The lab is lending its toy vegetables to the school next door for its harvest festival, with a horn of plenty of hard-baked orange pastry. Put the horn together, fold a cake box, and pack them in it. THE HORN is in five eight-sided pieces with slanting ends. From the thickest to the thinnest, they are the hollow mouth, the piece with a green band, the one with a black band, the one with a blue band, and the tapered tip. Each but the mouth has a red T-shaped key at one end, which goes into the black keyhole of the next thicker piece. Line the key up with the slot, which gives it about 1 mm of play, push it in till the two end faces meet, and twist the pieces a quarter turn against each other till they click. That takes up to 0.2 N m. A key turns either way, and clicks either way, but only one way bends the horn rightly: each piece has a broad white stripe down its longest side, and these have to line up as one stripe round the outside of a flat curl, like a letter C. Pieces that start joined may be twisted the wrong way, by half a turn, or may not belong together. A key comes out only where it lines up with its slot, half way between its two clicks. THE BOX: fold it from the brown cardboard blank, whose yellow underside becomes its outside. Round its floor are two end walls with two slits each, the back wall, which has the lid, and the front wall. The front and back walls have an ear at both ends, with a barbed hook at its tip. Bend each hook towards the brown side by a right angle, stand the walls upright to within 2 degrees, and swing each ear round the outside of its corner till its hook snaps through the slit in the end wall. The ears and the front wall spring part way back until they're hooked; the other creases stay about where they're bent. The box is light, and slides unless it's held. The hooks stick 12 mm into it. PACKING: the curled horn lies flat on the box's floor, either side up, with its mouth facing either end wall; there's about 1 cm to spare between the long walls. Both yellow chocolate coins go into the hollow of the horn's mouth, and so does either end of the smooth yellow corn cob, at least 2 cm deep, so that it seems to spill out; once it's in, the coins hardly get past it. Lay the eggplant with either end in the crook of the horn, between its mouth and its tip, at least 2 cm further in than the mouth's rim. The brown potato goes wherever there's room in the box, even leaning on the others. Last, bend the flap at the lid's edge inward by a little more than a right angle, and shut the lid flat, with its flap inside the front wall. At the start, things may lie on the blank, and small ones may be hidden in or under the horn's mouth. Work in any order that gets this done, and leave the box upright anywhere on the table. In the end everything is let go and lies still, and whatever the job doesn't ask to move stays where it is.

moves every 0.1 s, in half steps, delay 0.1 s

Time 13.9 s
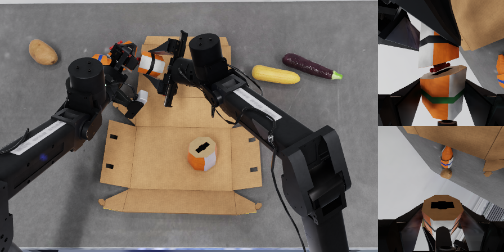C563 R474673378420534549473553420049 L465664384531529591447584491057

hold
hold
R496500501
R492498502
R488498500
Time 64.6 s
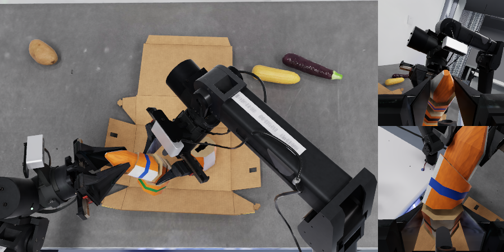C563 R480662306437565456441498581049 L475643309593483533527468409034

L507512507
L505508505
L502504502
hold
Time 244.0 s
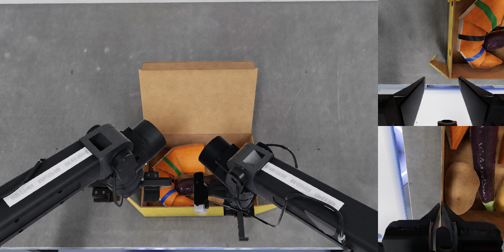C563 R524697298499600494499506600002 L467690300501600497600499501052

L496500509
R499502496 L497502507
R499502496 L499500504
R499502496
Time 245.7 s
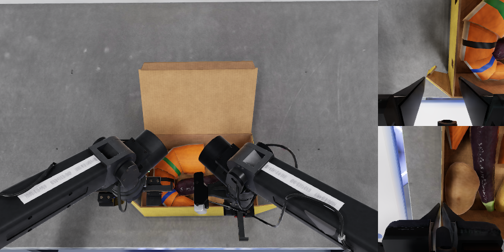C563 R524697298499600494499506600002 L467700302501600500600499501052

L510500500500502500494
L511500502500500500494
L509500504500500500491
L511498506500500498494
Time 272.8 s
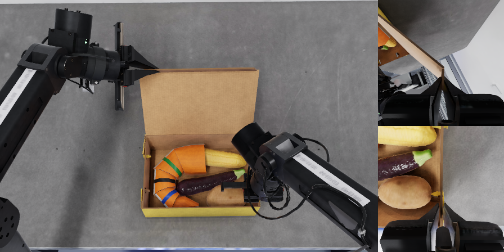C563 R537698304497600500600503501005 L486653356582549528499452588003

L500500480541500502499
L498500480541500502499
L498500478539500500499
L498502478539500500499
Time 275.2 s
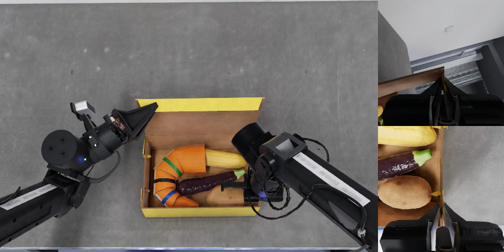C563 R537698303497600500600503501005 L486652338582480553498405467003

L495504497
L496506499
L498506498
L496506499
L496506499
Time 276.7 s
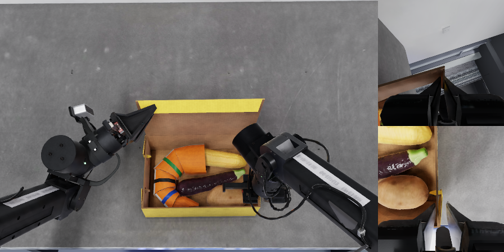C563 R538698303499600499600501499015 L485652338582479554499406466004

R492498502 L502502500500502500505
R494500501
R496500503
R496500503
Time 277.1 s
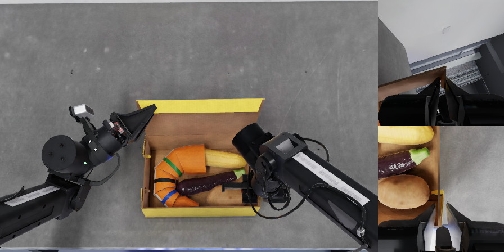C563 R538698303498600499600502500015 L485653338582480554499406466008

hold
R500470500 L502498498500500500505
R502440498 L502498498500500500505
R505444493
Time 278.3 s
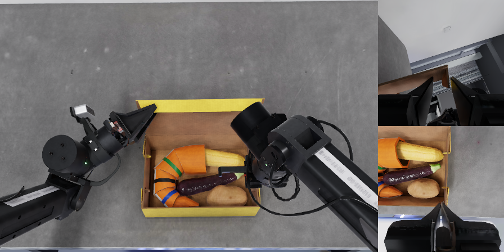C563 R534673307496599515600504502000 L484653338582480554499406467028

R482454540526502497500 L460506482
R482456540526504497500 L452508483495502503500
R478450545530504496500 L438510484491504504500
R478452543528504498500 L442508487489504506500
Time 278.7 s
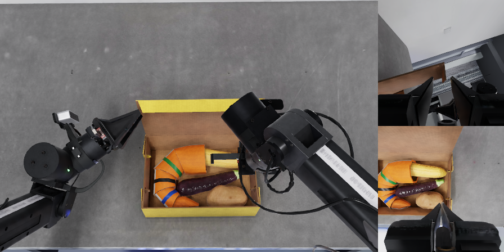C563 R529664315496595532600503502000 L474653335582482555501405468028

R478452545528504498500 L445514482485506509500
R477448549530502498500 L443520481480504512500
R478454545530502498500 L449520482482504510500
R478452545530504498500 L459528478478506513500
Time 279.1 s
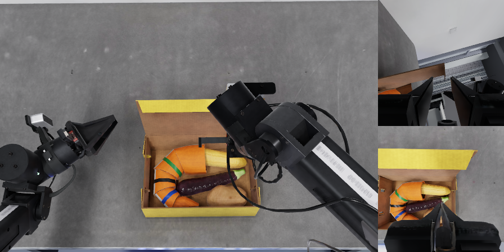C563 R525656321496589546600503503000 L464655332583490555505403474028

R475446550532504498500 L464532471475506517500
R478452545528504498500 L470530471477506517500
R477454547528502498500 L471536467475506519500
R474454552530502498500 L470540461472506522500
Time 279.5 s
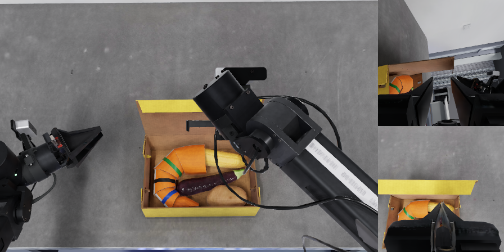C563 R520647329497580560600502502000 L457660327585505553514402488028

R478466543526502499500 L479532467479504516500
R479490539520502498500 L481534465478504515500
R481506538516502499500 L477530468479506516500
R479512539514502499500 L477526466481506516500
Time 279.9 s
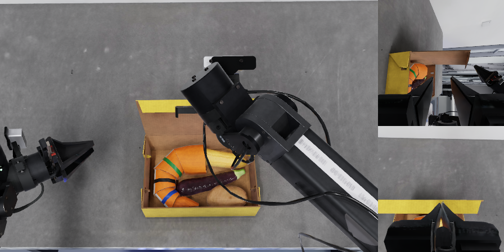C563 R515643336497571570600501502000 L452666322584523550525403502028

R487504527510502500500 L489520474488506511500
R495498515506502499500 L491514477491504508500
R502498508 L489512484492502510500
R503498505 L487514484490502510500
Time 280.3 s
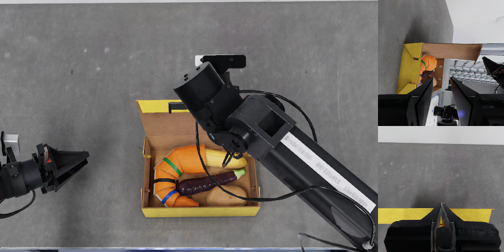C563 R513645339497568573600501503000 L449670316583534544532406511028

R503498504 L489512486491502508500
R501498504 L491510485493502507500
R501500504 L491510487493502507500
L489510488491500506500
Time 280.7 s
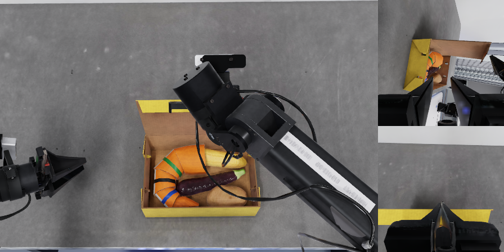C563 R513644340498568573600501502000 L448672314582539542536408515028

L492508489493500505500
L495502493
hold
hold
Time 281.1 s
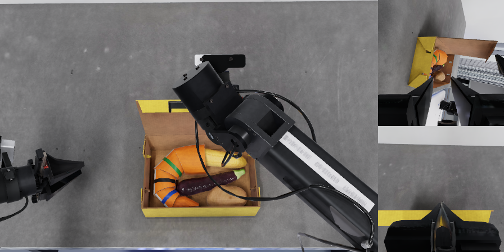C563 R513644340498567574600501502000 L446673313581543540539410518028

hold
hold
hold
hold
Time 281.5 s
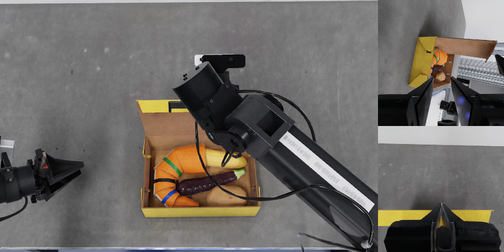C563 R513644340498567574600501502000 L446673313581543540539410518028

hold
R496508513490500500500
R493516528478500500500
R492526530467498500500
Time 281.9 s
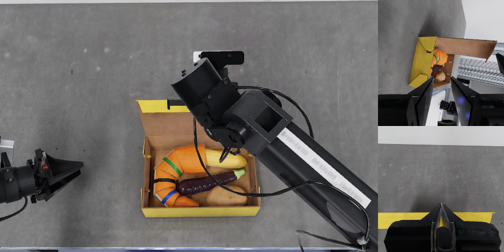C563 R512645343498570571600501501000 L446673313581543540539410518028

R493532526464498501500
R493534518467498500500
R495536515469498500500
R495536505477498498500
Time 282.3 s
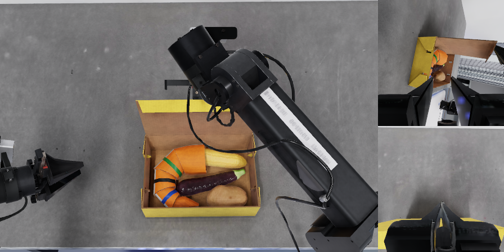C563 R511649349498582557600502501000 L446673313581543540539410518028

R498538498484498499500
R498528490490498500500
R495520487
R496510482
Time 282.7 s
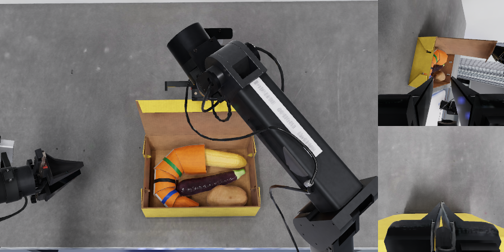C563 R511656349500586550600499501000 L446673313581543540539410518028

R496500480
R495498476
R497500474
R497504466495498503500
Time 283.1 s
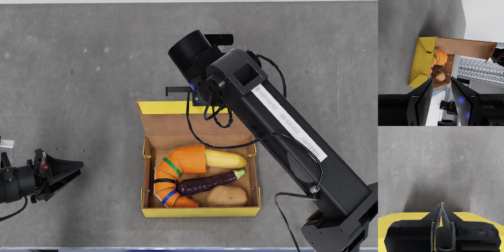C563 R511656347499585552600500501000 L446673313581543540539410518028

R496506462492498502500
R496508452490498502500
R496510442488500502500
R497512433488500502500
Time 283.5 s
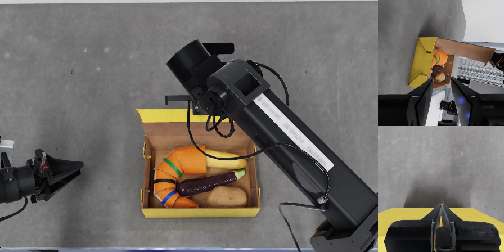C563 R511656341499586551600501501000 L446673313581543540539410518028

R496514431486498501500
R498518431486498501500
R498522431486500501500
R499526433486500503500
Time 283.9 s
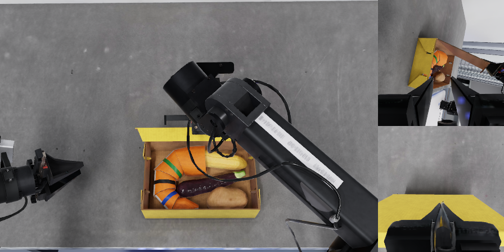C563 R511658332499588548600501501000 L446673313581543540539410518028

R499530433486500503500
R500532437486500503500
R498534439484500501500
R499538443484500501500
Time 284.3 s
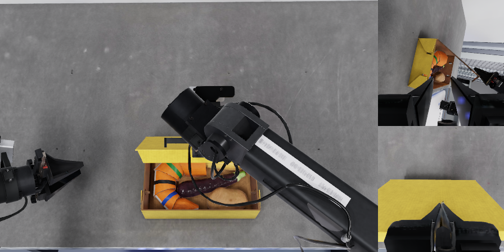C563 R511664321499590543600501500000 L446673313581543540539410518028

R499542443484498503500
R499546445484498503500
R500548449484500501500
R500534461484500501500
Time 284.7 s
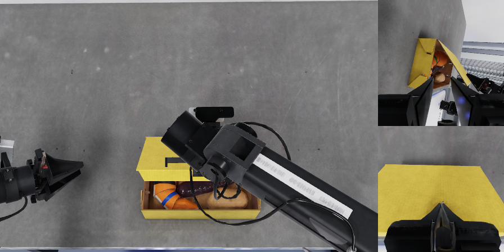C563 R511671314499592539600501501000 L446673313581543540539410518028

R499534465486500501500
R500534467486500503500
R499538465484500501500
R501524473488500500500
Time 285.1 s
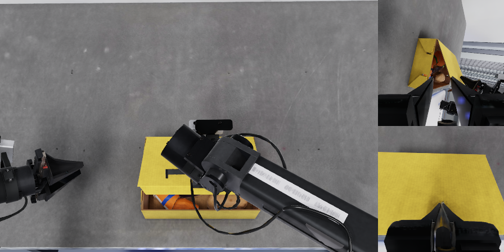C563 R511676311499593536600501501000 L446673313581543540539410518028

R501522475488500500500
R499522476488500502500
R499524476488500502500
R502522477488500500500
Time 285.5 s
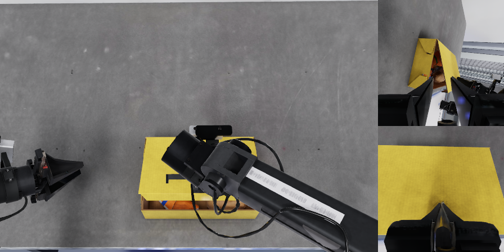C563 R511679309498594534600502501000 L446673313581543540539410518028

R502520479490500500500
R502522477490500500500
R502520479490500500500
R500514482490500502500
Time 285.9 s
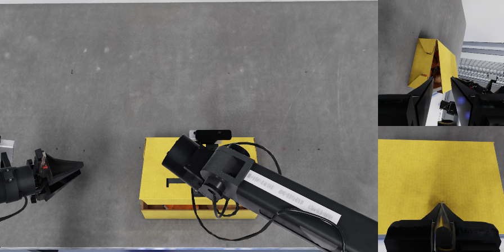C563 R511682308498594533600501501000 L446673313581543540539410518028

R501508484490500502500
R501508484492500500500
R501506484492500500500
R501506484492500500500
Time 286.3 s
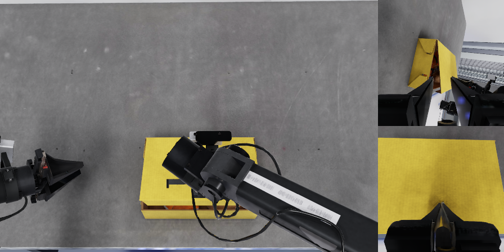C563 R511682308498595532600502500000 L446673313581543540539410518028

R501506484492498500500
R501506485492498500500
R502504491
R501502496
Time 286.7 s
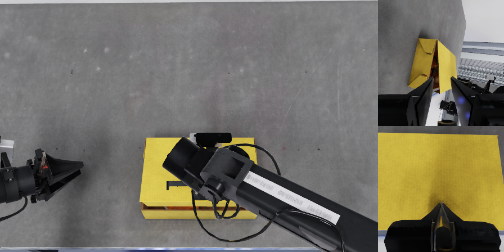C563 R510683306498596529600502501000 L446673313581543540539410518028

hold
hold
R502506498
R501512496
R501518496498500500500
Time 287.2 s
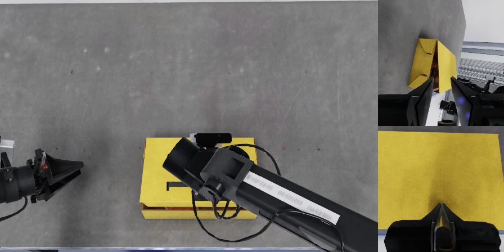C563 R511684305498596528600502501000 L446673313581543540539410518028

R500512500
R500510502498500500500
R500512502
R500516500
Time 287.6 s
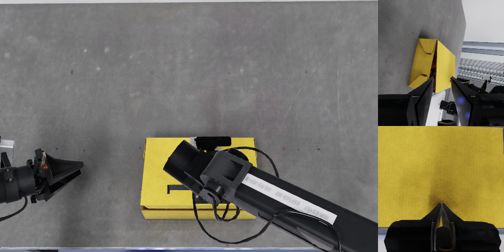C563 R511686305498596527600502501000 L446673313581543540539410518028

R500514500
R500514502498502500500
R500516502
R498516502
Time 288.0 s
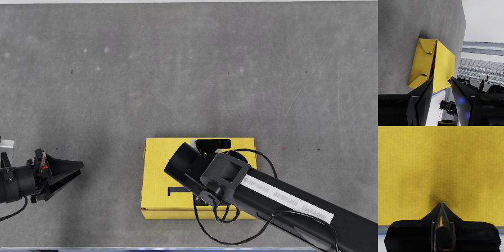C563 R511688304498597526600502501000 L446673313581543540539410518028

R499512504
R499514504500500500500
R499516504
R499518504
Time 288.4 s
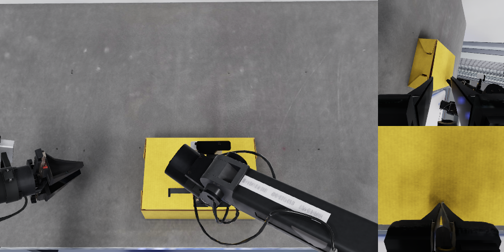C563 R511691304498597525600502501000 L446673313581543540539410518028

R499514504
R499514504
R499516504
R499522504
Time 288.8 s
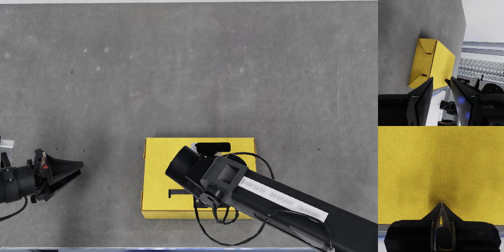C563 R511692304497597525600503501000 L446673313581543540539410518028

R500500500
R500500500
R502506500
R502506500
R504480499
R504454499
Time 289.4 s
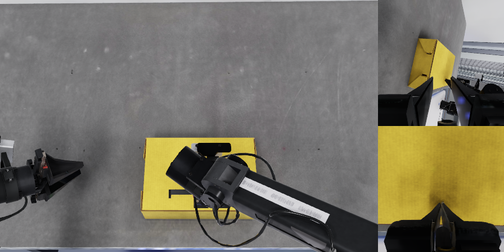C563 R511692303497597524600503501000 L446673313581543540539410518028

R514438507
R522434518508502500500
R547446521508500500540
R564456524508500500540
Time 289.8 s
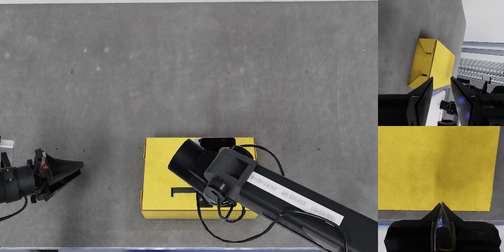C563 R515682302497598520600503501009 L446673313581543540539410518028

R553468522510500500539
R553474520510500500520
R564476522510500500507
R568474525510500500500
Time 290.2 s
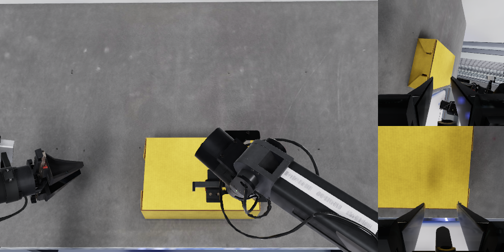C563 R524679303497598520600503501048 L446673313581543540539410518028

R568474523510498500500
R572476524510498500500
R568476523510498498500
R570476523510498498500
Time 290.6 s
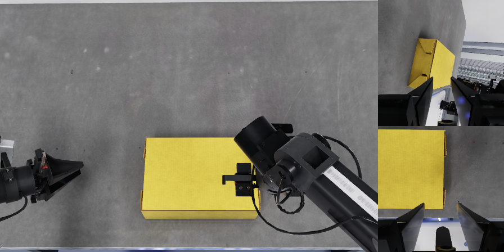C563 R537676304497598520600504500049 L446673313581543540539410518028

R570476523510498498500
R569476521512498498500
R544482518510498498500
R536484517509498496500
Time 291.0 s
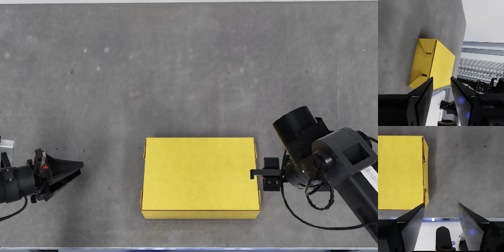C563 R549673306496598520600504500049 L446673313581543540539410518028

R536484519510498498500
R539482521512500498500
R532482518512500498500
R528484517511500496500
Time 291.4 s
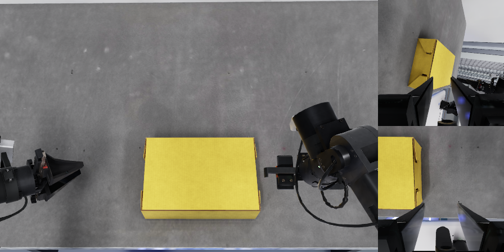C563 R555672306495598519600505501049 L446673313581543540539410518028

R524484518511500496500
R524484518511500496500
R524484518512500498500
R524484518510500498500
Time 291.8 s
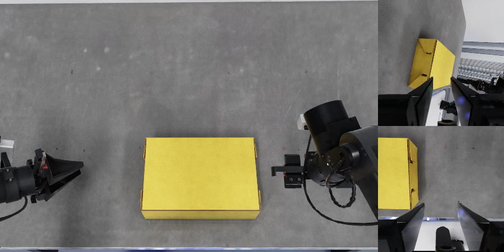C563 R558672306495598520600504501049 L446673313581543540539410518028

R520484516509500496500
R513486516509500496500
R511490516509500496500
R509490516511502496500
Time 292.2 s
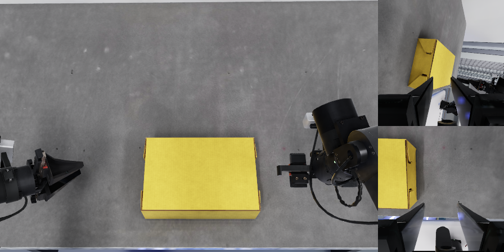C563 R559671307495598520600505502049 L446673313581543540539410518028

R509490516511502496500
R509490516511502496500
R509492515509502496500
R506494509505502497500
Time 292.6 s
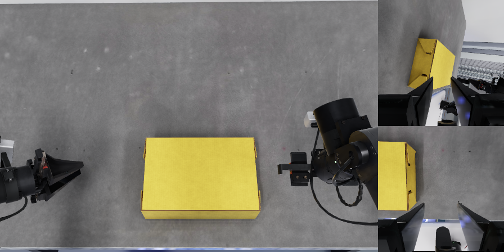C563 R560670308495597522600504501049 L446673313581543540539410518028

R503496505
hold
hold
hold
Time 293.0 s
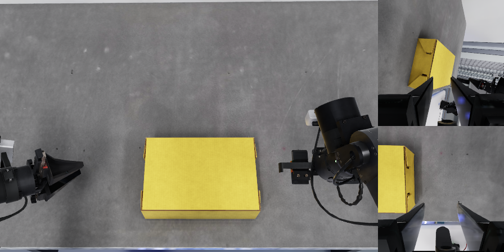C563 R560670308497597524600503501049 L446673313581543540539410518028

hold
hold
hold
hold
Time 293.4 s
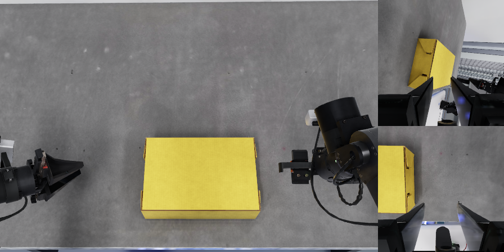C563 R561670309497597524600503501049 L446673313581543540539410518028

hold
hold
hold
hold
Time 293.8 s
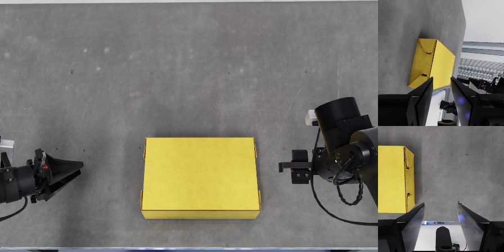C563 R561670309497597524600503501049 L446673313581543540539410518028

hold
hold
hold
hold
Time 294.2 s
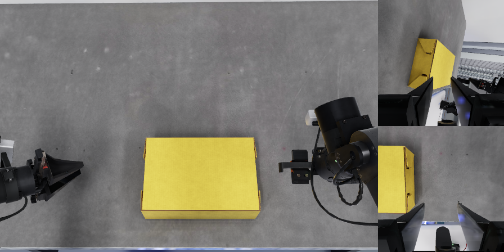C563 R561670309497597524600503501049 L446673313581543540539410518028

done
